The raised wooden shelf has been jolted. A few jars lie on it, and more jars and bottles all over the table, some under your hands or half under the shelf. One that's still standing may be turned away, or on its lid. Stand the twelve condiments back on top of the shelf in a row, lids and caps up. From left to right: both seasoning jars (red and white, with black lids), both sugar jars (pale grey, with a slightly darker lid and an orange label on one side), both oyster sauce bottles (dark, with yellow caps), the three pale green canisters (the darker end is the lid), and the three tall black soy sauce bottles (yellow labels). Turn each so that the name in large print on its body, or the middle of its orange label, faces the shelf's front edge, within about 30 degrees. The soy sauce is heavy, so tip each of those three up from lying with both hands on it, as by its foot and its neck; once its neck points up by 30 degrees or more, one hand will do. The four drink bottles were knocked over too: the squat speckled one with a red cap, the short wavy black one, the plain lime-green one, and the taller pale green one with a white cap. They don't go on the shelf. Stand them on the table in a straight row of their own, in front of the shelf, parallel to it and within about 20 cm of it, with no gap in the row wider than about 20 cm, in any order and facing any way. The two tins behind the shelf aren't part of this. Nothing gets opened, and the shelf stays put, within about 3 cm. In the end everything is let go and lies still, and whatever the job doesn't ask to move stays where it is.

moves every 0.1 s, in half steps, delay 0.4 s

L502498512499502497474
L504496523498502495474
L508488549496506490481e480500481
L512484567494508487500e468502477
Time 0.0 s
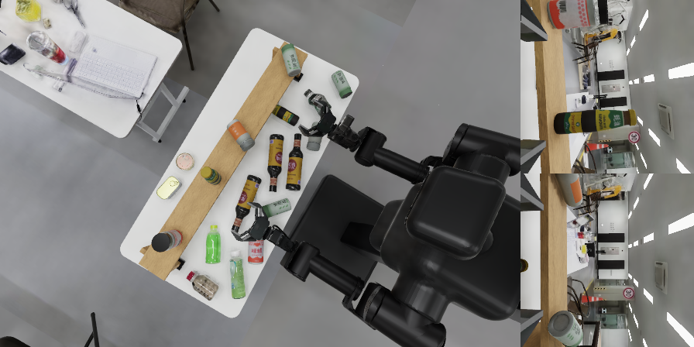C582 R539735347416492554554501584106e655718275 L474733249415491552551509586107e591720176

L512480556496510494500
L512482556497508490500
L511486565493508486500e460504497
L512474576494510487500e446506500
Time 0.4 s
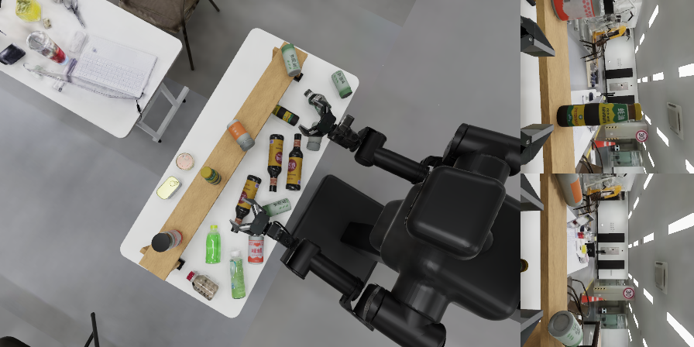C582 R539735347416492554554501584106e655718275 L474734255415499553553508584082e589720175

L508480551496508494500
L508480551497506492500
L510488562493508484500e446504515
L512474576495510485500e432502520
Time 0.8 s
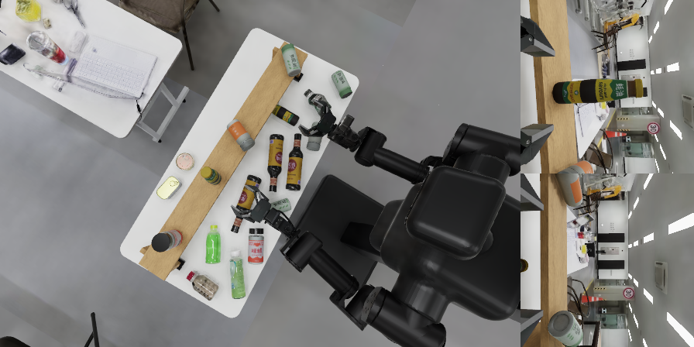C582 R539735347416492554554501584106e655718275 L477732268419510558558506581082e583721175

L511474574491512485500
L512476576490512481500
L508474561495510485500e439496538
L506474561494512483500e428490540
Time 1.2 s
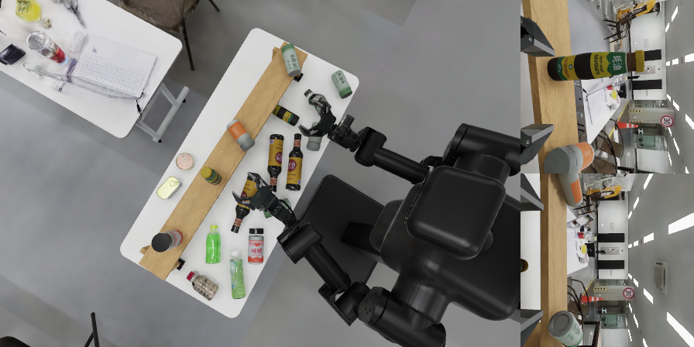C582 R539735347416492554554501584106e655718275 L479730279424520561563503578082e575722178

L505484558487514478500
L503478546493510484500
L498482536493508484500e448482539
L501494535490510481500e439476538
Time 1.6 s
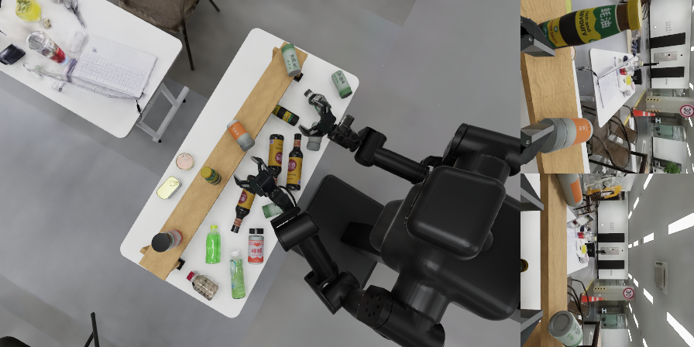C582 R539735347416492554554501584106e655718275 L482728293433535565569499572082e563721187

L494484532493508486500
L496490520495504491500
L498492516494506489500e459480520
L500496515491508484500e451474521
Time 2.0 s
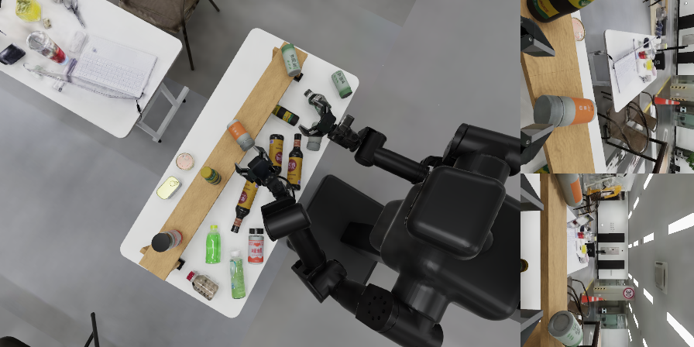C582 R539735347416492554554501584106e655718275 L484726302445549568575493566082e553719197

L490492513493506486500
L495494513494506489500
L499494513493508486500
L501494513492510482500e454464524
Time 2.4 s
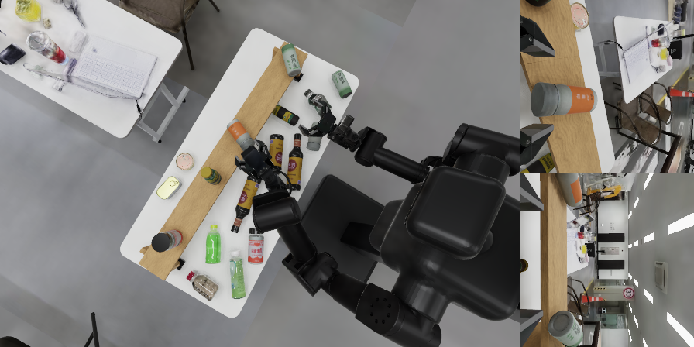C582 R539735347416492554554501584106e655718275 L485725307455558568578488562082e545715203

L498492516491510479500e446456521
L490498504491504490500
L492494503
hold
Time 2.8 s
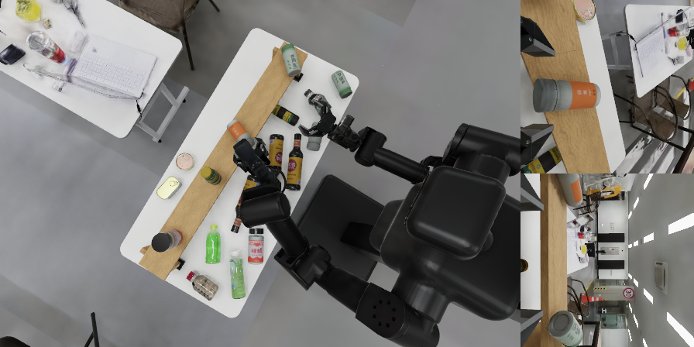C582 R539735347416492554554501584106e655718275 L486725310466566567580482558082e539710209

hold
hold
L499506504
L496514509
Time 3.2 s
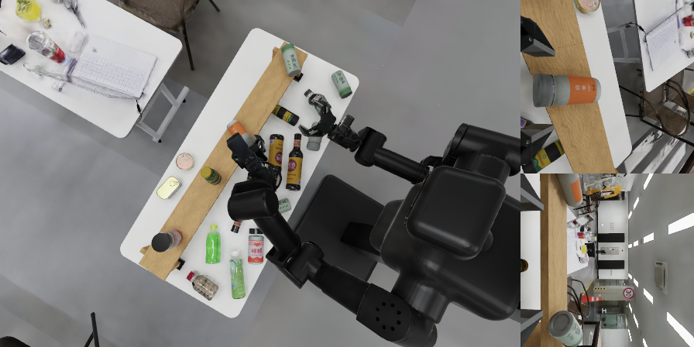C582 R539735347416492554554501584106e655718275 L485724311473571565580479556082e533705212

L491528522
L487538532e471482486
L486546535e467476491
L478552532
L484544535
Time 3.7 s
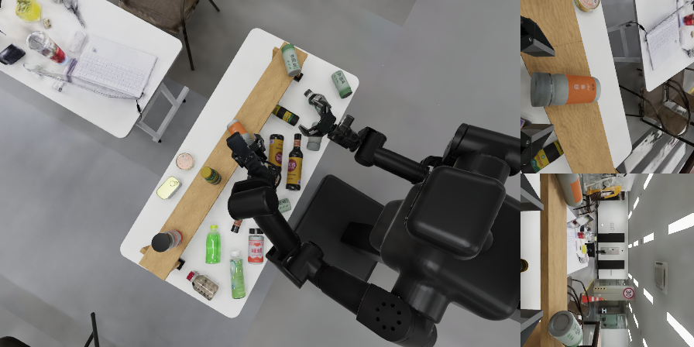C582 R539735347416492554554501584106e655718275 L484726313473570565580479556082e532704212

L488538534
L491528527e483480510
L494522521e481480505
L488516508
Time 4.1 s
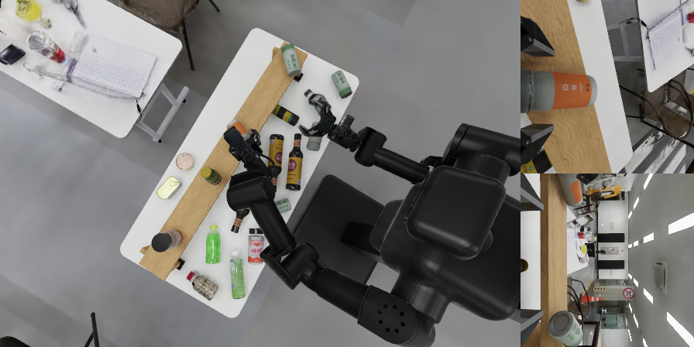C582 R539735347416492554554501584106e655718275 L481735320473571565580479556082e528700212

L496510505
L499504504502500501460
L499500502502500501460e493494495
L500500500500500500463e493494495
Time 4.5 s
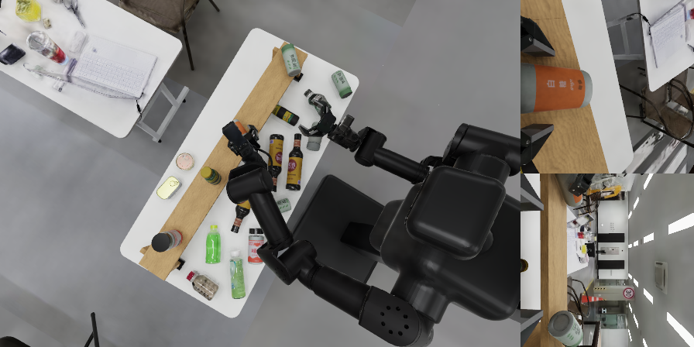C582 R539735347416492554554501584106e655718275 L479740326473571565580479556082e525697215

L497502497497500501482
L496502499500500500481
L498502499500500500481
L501494498
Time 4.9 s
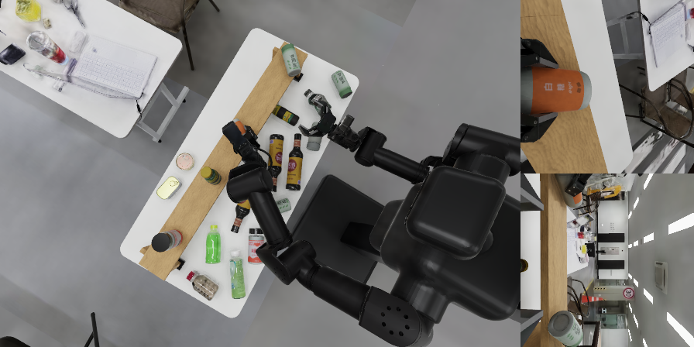C582 R539735347416492554554501584106e655718275 L479741327473570566580478556052e525696215

L501486498
L500468500
L499448504
L495436507e476474495
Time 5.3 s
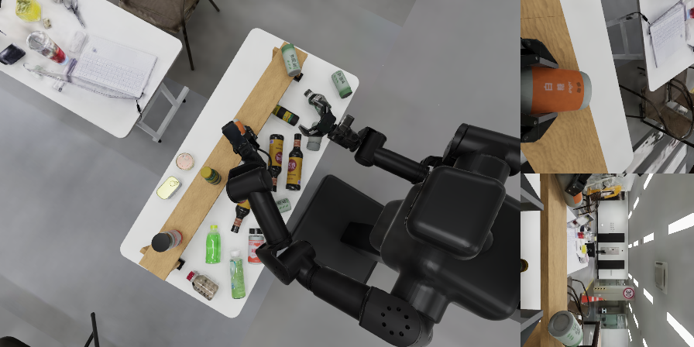C582 R539735347416492554554501584106e655718275 L479741326473570565580479556052e524696215

L498438506e473472493
L493456501
L499468504
L500482504
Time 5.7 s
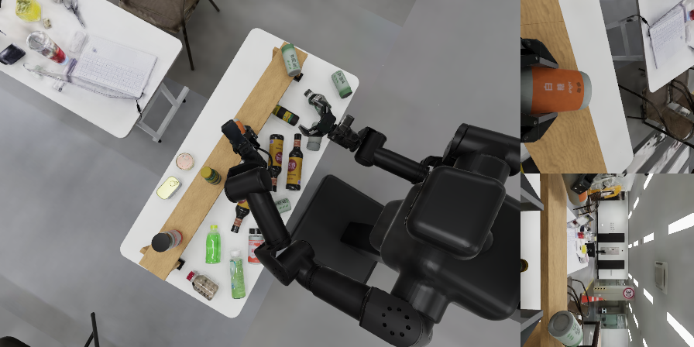C582 R539735347416492554554501584106e655718275 L479736326473572565580479557052e523694215

L500486504
L500492504
L502492505
L503492503
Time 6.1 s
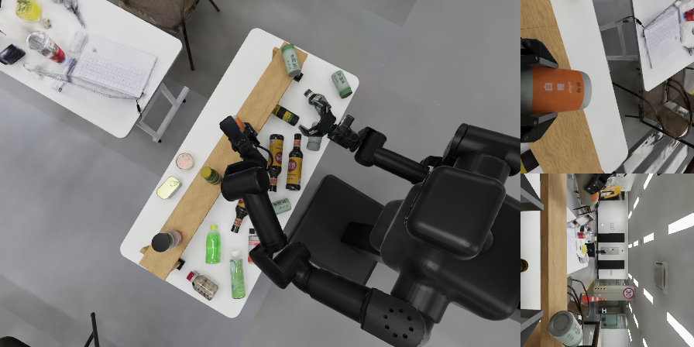C582 R539735347416492554554501584106e655718275 L479729326473571565580479556052e520691214

L501492503
L501494503
L499496502
hold
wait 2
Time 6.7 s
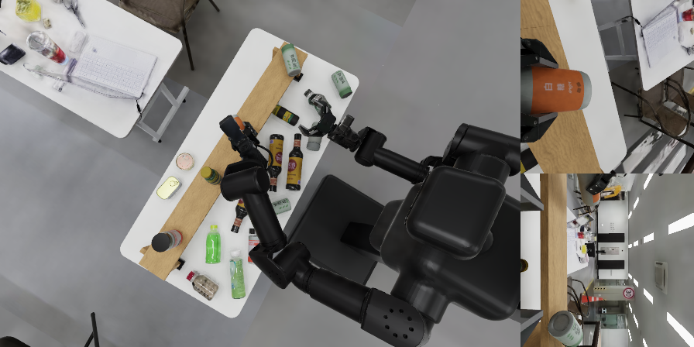C582 R539735347416492554554501584106e655718275 L479728326473571565580479556052e520691215

hold
R499498508496502499473 L501498496499504502490
R498498514493502497473 L501496492497506503490
R497490533488506493480e519498538 L498494478491512511490
R496486548481508488495e521498554 L501490470489518517490
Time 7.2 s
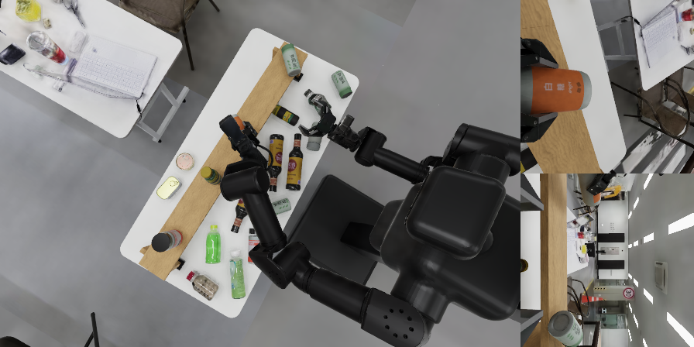C582 R539735347416492554554501584106e656718275 L479728326473571565580479556052e520691214

R490476556479506487500 L500486463485524520490e464466466
R491474565475510488500 L499484459485528522490e461460463
R492470574475512488500e486502568 L495482455483526526490
R492466574476512486500e481500585 L498484456484526524490
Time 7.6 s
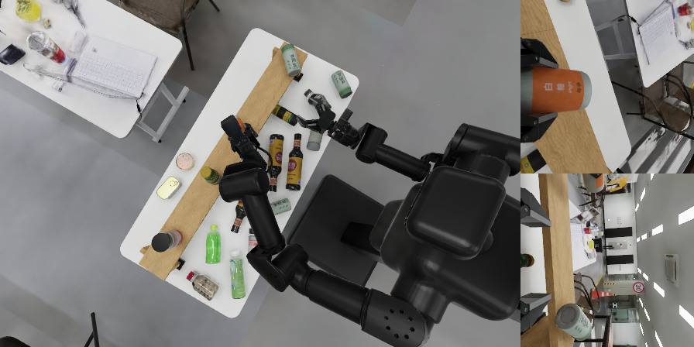C582 R539735352418502558558506582080e657718279 L479726323474572565585485551052e517689212

R491468572478510485500 L502484458482528523490
R489466571477512487500 L496482455481526525490
R491468570475514488500e440498573 L498480456484528524490
R490464567474514490500e438490579 L498482456484528524490
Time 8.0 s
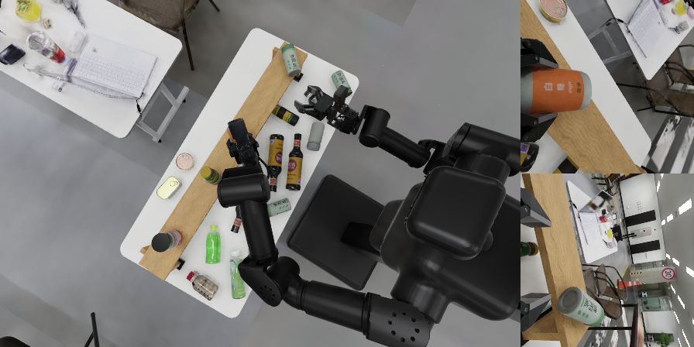C582 R537734365424524561565516575080e655719289 L480723315475574562594503534052e511682205

R493472566476512486500 L495486455484526524490
R490472563476512486500 L496488457484526524490
R489472560475512488500 L489490459483526526490
R489472560472512489500e416464565 L487492462484526524490
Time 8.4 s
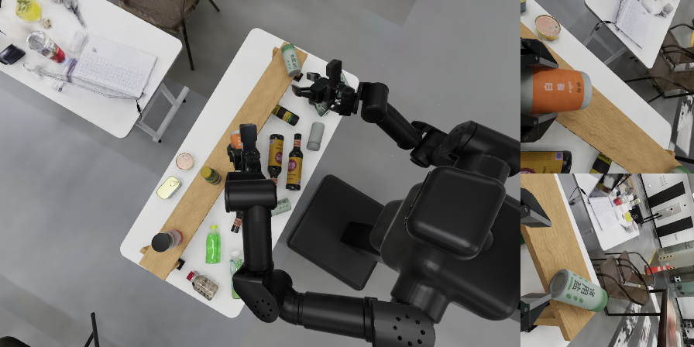C582 R536731377434545559573523564080e644719303 L480719307475577559597521512052e506674198

R489474554472514489500e423456568 L485496462484526524490
R493476555474514485500 L483500463484526524490
R490480541473512487500 L484500464484526524490
R487478533471512491500 L483500463484526524490
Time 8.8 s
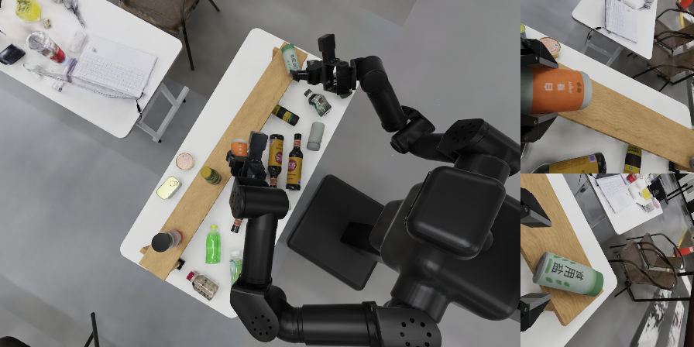C582 R535728388445565553581525553080e627715314 L480717298474579555592537490052e502664191

R489482528470512488500e453438557 L483500463484526524490
R488482525470512488500e468432563 L482500460482526523490
R498488532473512482500 L483498461482526523490
R493488527472510484500 L483498463484526524490
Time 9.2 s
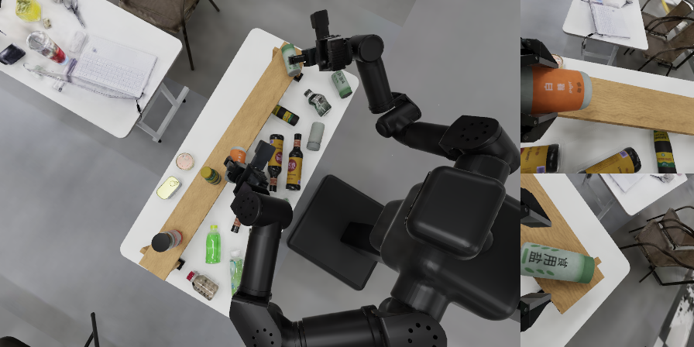C582 R536726397459581543589524540080e612705326 L477716292471581552580550467052e501656185

R493484519483506493500 L483500463485526522490
R494484509e509482521 L481500462485526522490
R499496502e519500512 L481498462484524524490
R509506504 L481498462484524524490
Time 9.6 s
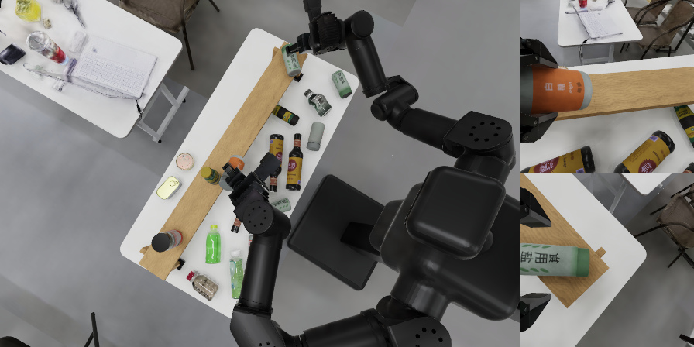C582 R535726402472592527594521527080e604693335 L475716285468582548562556446052e501648179

R502504501 L482502465485526522490
L478504463485524522490
L475508466485524522490
Re516500509 L471510469485526522490
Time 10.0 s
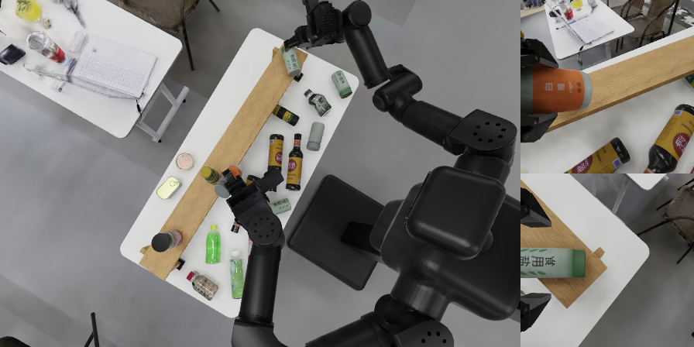C582 R534723403474594523595520524080e603687340 L472716278464581546540558428052e502643173

Re518500509 L465512469485524522490
R509504504 L461514467485524522490e505502483
L463514470484524524490e504504484
L463516468485522522490
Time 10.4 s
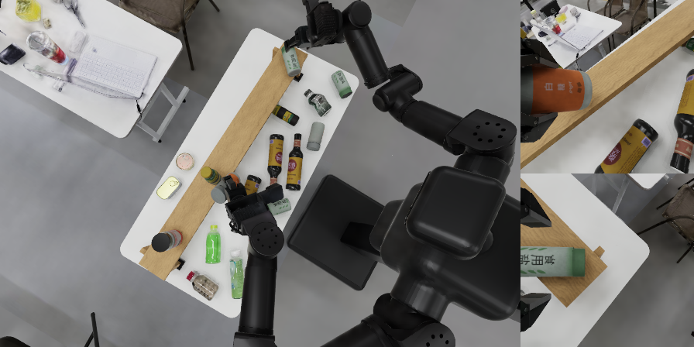C582 R533723403474594523595521524080e603687340 L469717272461580545514553417052e503639169

L469518470485524522490
L464514471487524523490
L464514471485524522490
Re518498509 L462512472485524522490
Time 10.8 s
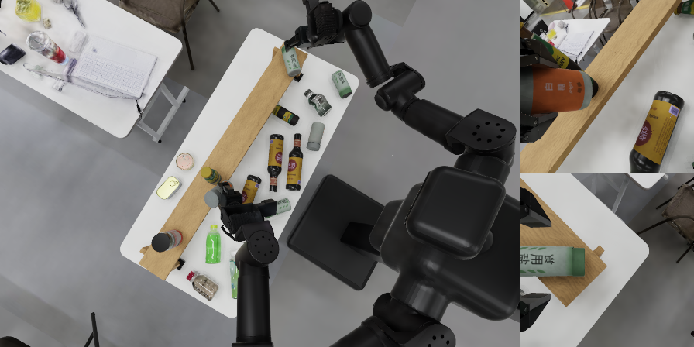C582 R534724403474594523595520524080e605687341 L464720266456579544488543411052e504638166

Re519498512 L459512484487524523490
R505502504 L456514491487524523490
L449514508485526522490
R495500496 L443512518485524522490
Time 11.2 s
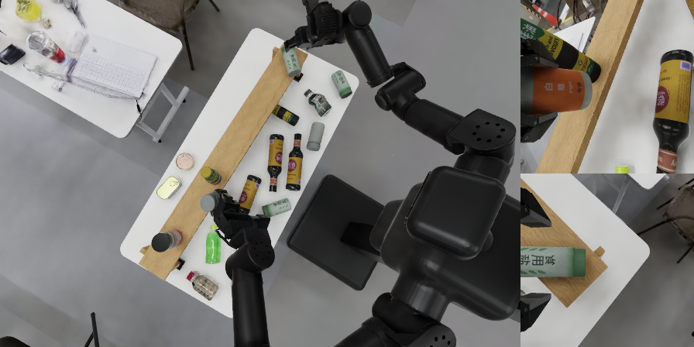C582 R534723403474594522595521524080e605687341 L458723261453576544464529411052e505637165

L462506515490514513490
L470514510492510510490
Re519496512 L469518513494510510490e492516525
Re521496513 L471518512494510509490e493518523
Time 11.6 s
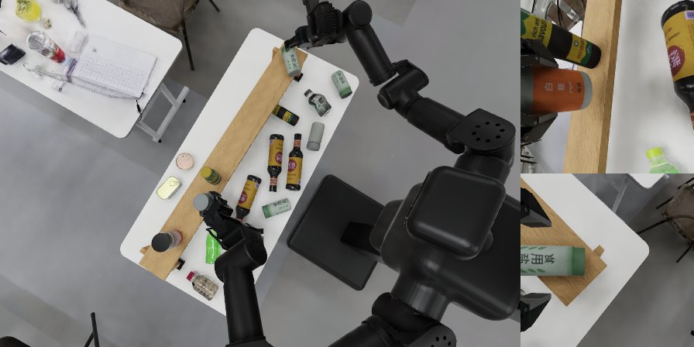C582 R534724403474594523595520524080e607687342 L450725261450573546444513418052e504636169

R507504505 L481512510498506506490
L484512507
L487514506499502504490
L490514503
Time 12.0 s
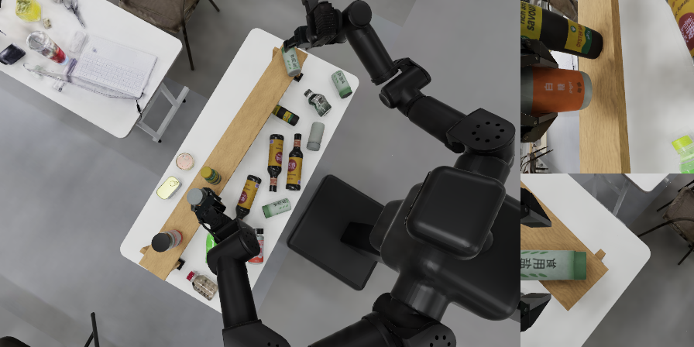C582 R534723403474594523595521524080e608686343 L444728264448572547436504423052e502636176

Re519494512 L490514503
Re521494513 L490514503
R507502505 L490514503499502502490
L490510503
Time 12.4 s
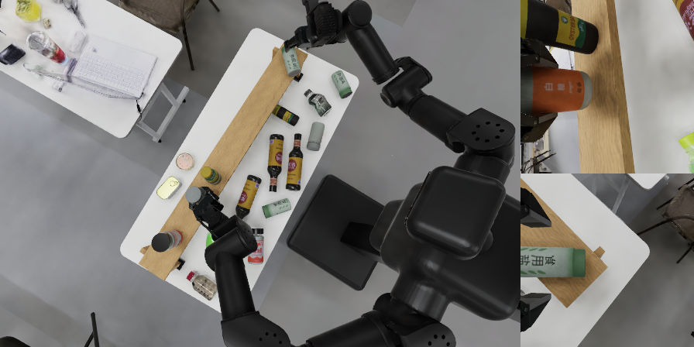C582 R534724403474594523595520524080e609686344 L442731266448572547434501425052e501638179

L492506499
L494502500
L494500500
L494500500
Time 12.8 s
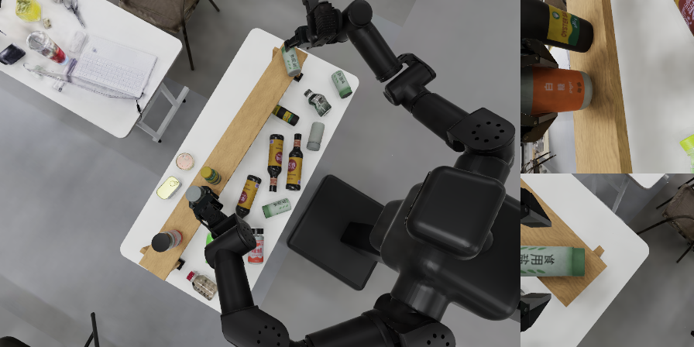C582 R534724404475594523595520524080e611685345 L441733266448572547433500426052e501640181

L496500500
L496500500
hold
hold
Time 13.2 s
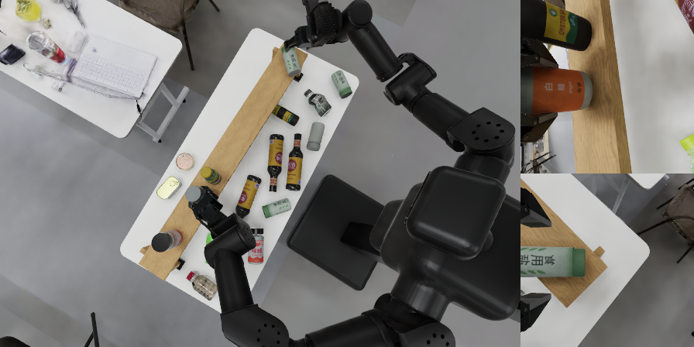C582 R534724403474594523595520524080e612685345 L441734266448572547433500426052e501640181

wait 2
R499510497 L500498500500500500530
R500518496 L502496501498498499530
R497540497500502500500 L502496501498498499524
R490556498 L504498501500500500507
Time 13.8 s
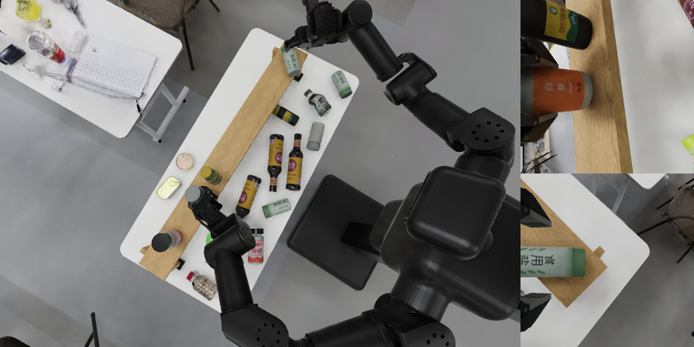C582 R534724403474594523595520524080e612685345 L440734266448571547433500426052e501640181

R489568500 L508496497
R488566504 L509494493
R490550504 L515480484
R490534504 L522470478
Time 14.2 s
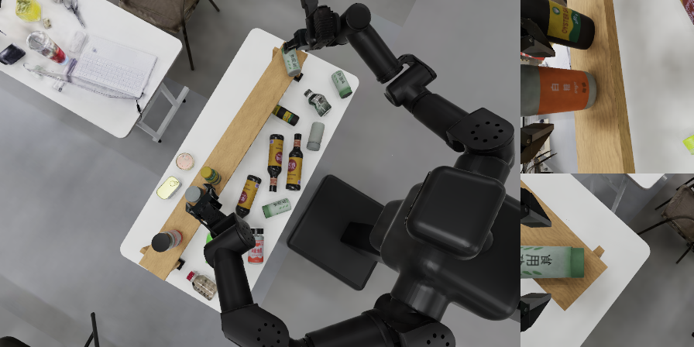C582 R533729404473593524595521523080e612686345 L440733266448571546433500425081e501640181

R491520505 L528460474
R495512502 L533454472
R496504500500500500460 L533452470
R498502499500500500460 L533452470
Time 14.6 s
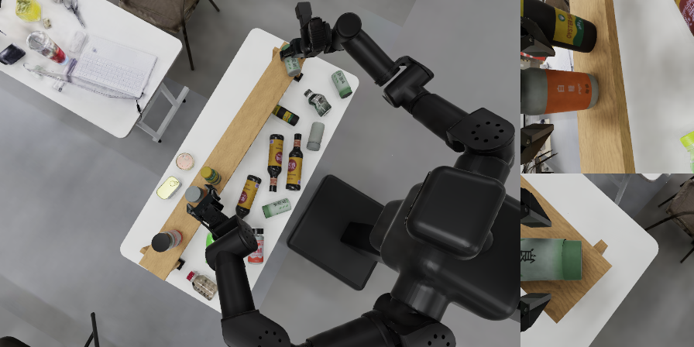C582 R531741404474594523595521523080e610686344 L442730265447571547433500425081e502638178

R496500499500500500463 L521472480
R498500499500500500482 L509490495
R498500499500500500483 L505502498
R498500499500500500483 L503504497
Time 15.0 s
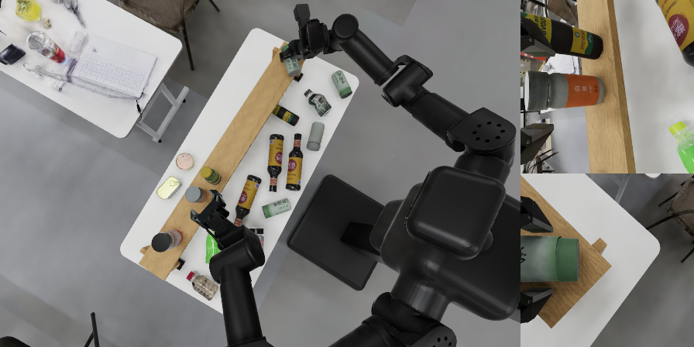C582 R530743405474594523595521523059e609685344 L448721259447571546434500425081e504633169

R498492499500500500483 L503504497
R498484499 L503504497
R498468499 L503502497
R497456501
R497462503
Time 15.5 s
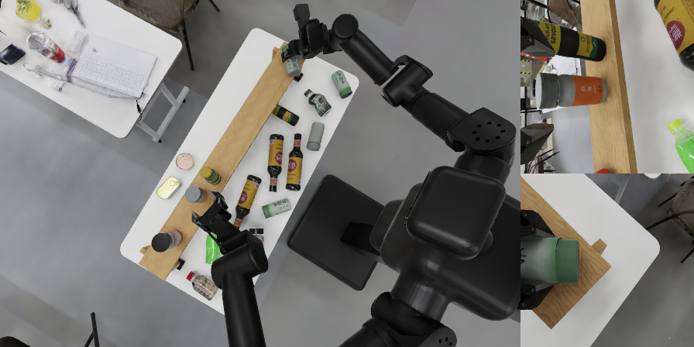C582 R530743405474594523595521523049e609685344 L449718258447571547433500425081e505632166

R497468503
R499470504
R499472504
R499476504
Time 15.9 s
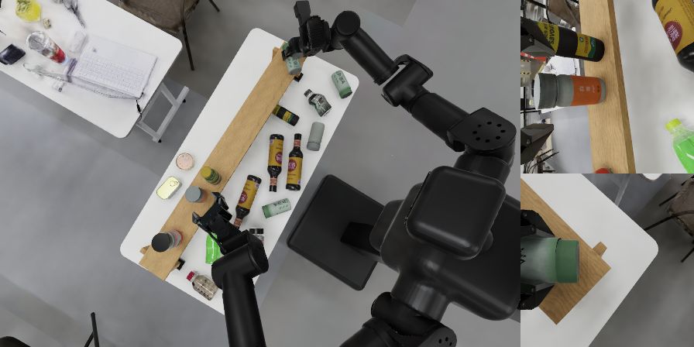C582 R530738404474594523595520523049e609685345 L450719258448571547433500425081e505632165

R499478504
R499482504
R499480504e510494508
R501480503e511492509
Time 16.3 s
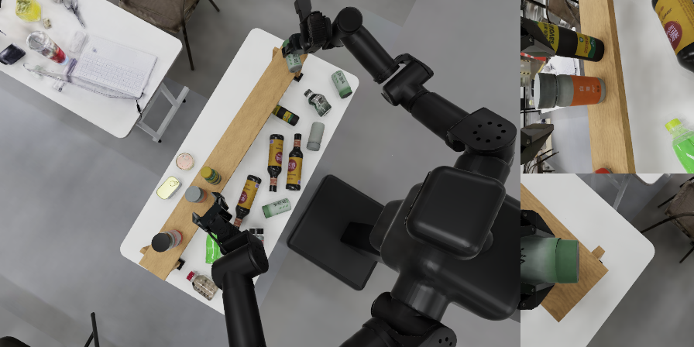C582 R530734404474594523595520523049e609684345 L450719258448571546433500425081e505632165

R503482508
R500488504
R499492502
R501494503
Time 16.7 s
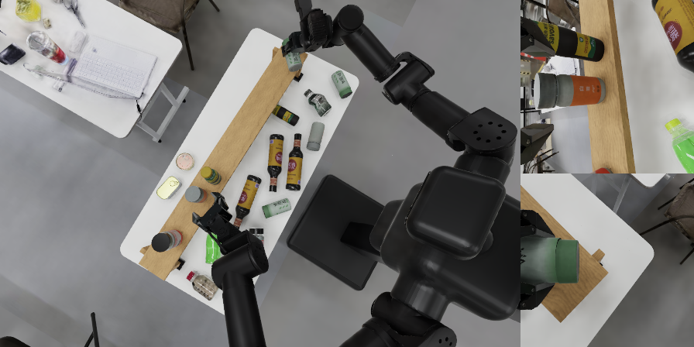C582 R530731404474594522595521523049e609683346 L450719258448571546433500425081e505632165

R501494503
R501496503
R501496503
R499496502
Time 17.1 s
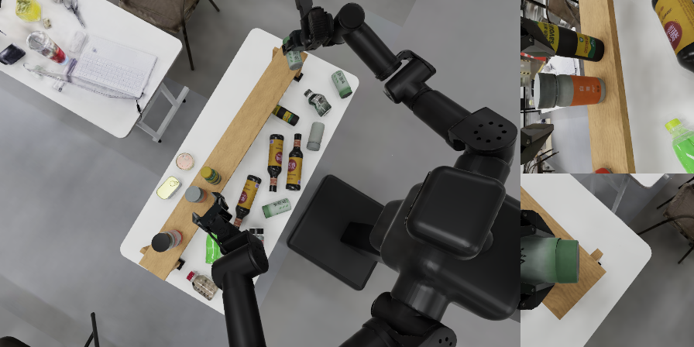C582 R530730405474594523595521523049e610683346 L450719258448571546433500425081e505632165

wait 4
R497498492504500501490 L509506499499498497500
R491496484507498505490 L518512499498496495500
R482496465513494510490 L539524499497490486500
R473496448519492512490 L556534499497484481500
R482504458512494507490 L540522503498492488500
R482506458510492506490 L542524504498492488500
R476496454519492512490 L552532499498484484500
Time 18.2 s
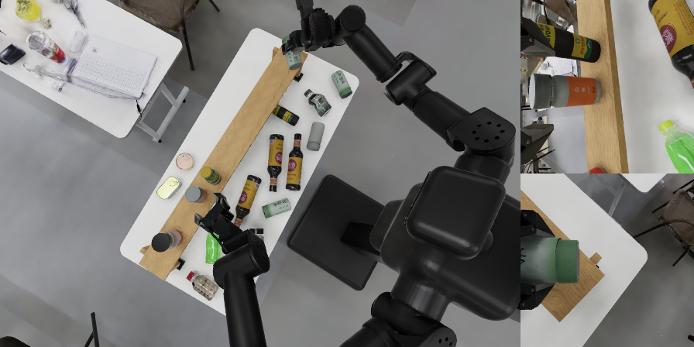C582 R528727403471592527594523525049e612686345 L452720257449574544436501423081e505632165

R470494445518492514490 L559534502497486481500
R474500442517490511490e530532480 L558534502497486481500
R472496441521490513490e530528480 L560534500497484481500e493526506
R476498447519490512490 L558534500497486481500e494528504
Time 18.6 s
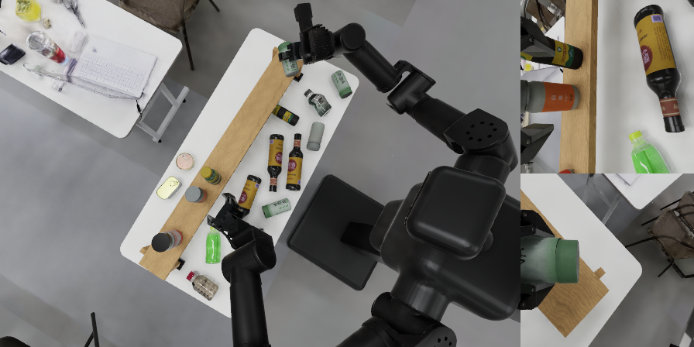C582 R524726395463586536591525532049e617694341 L462726256453580537445506417081e505634166

R475500445519490512490 L556534501497484480500
R472496441523490513490 L559538498496480479500
R476498447515490510490 L549530500498486484500
R478500448516490513490 L551530501497484481500
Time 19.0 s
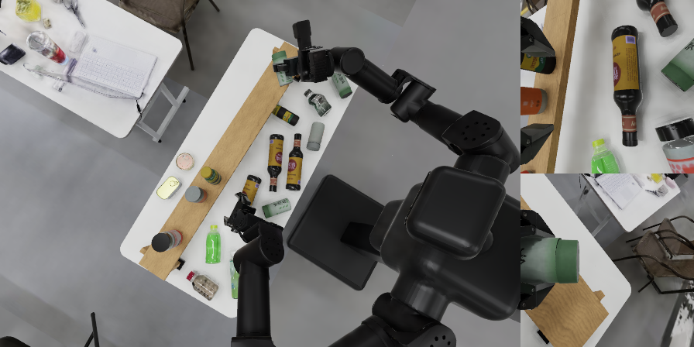C582 R518723385453575546586529542049e622700336 L474733255460587529456510411081e504637168

R473492448526490517490 L558534500494478476500
R482502454515490510490 L542524502498488484500
R482502454515490510490 L540524501498488484500
R474490453526490517490 L552532499496478477500
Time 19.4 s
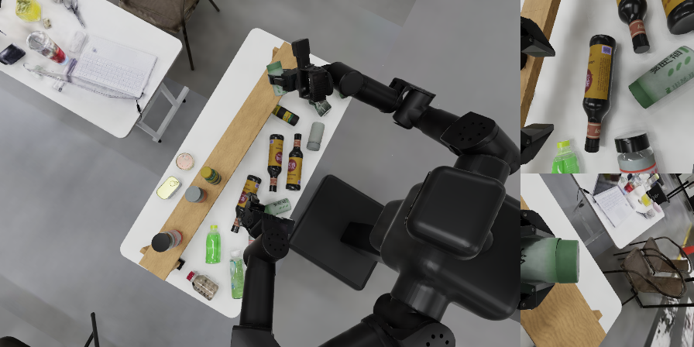C582 R513721376443563553581530551049e626704332 L484740254470593522471513405081e503641170

R481500456513492510490 L539522500497486486500
R484504459513492510490 L537522500498488484500
R480490459526490517490 L548528500496480477500
R478498448527486518490 L548530500493476474500
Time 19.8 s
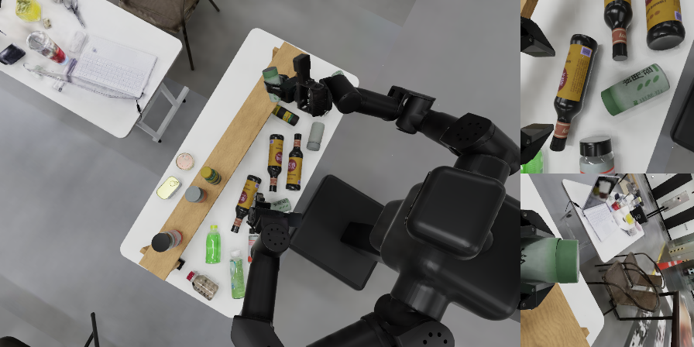C582 R508719368434547558574528561049e629707328 L494746253481597516486513402081e502645172

R480502453527486518490 L540526501493474474500e500536504
R484504464527488518490 L532522502495474474500e502536501
R486504466527488518490 L530522499496474473500
R484508474527488518490 L526520500495474474500
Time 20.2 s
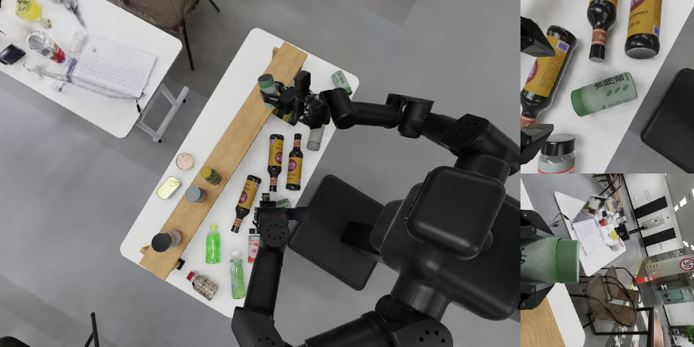C582 R504717360426530560566525570049e631710325 L504751252495599511501511401081e502649174

R484514481528488516490 L526520500495474474500
R482522491528488516490 L514512502497486486500
R478524500527488518490 L499504504
R480530507524490514490 L496500505
